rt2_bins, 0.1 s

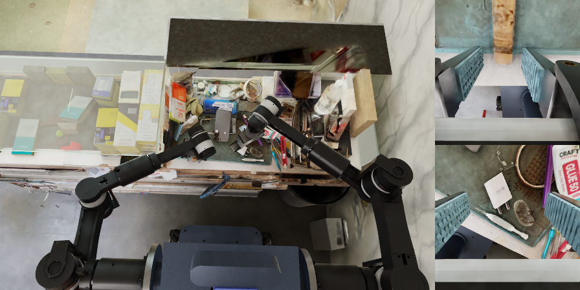R 502 -87 107, 16 -1 -99, 52 -85 9, 75. L 449 137 23, 1 8 -100, -7 -99 -8, 41. Camera 79 39 1330, 32 0 -95, 3 -100 1

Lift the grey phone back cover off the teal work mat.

0 129 126 130 132 129 113 2 129 128 133 128 128 128 20
